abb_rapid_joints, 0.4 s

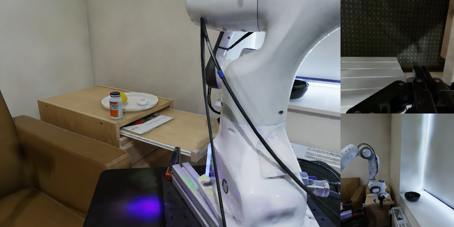R joints -32 43 13 -137 2 181 11, 447 -117 -17, 9 13 -99, 60 78 16, 0. Camera -412 173 412, 94 -7 -34, -7 -100 0
MoveAbsJ [-32.3,43.4,12.8,-136.8,1.9,181.2,10.6], vmax, fine, tool0;
g_MoveTo 0.3;

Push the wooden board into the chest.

MoveAbsJ [-33.7,43.2,14.3,-137.6,2.6,182.1,10.6], vmax, fine, tool0;
g_MoveTo 0.0;
